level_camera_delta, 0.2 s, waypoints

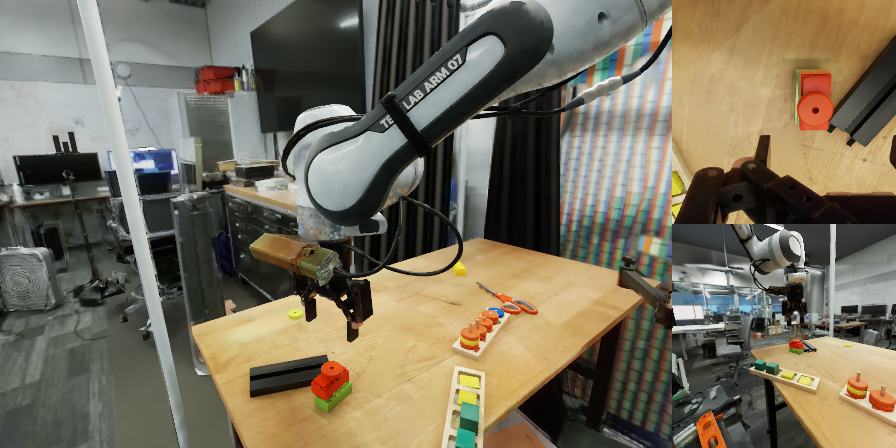R -17 303 494, 0 100 2, -76 -2 65, 88. Camera 436, -1 24 97, 100 3 0

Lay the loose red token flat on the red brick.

R496500500497498500500
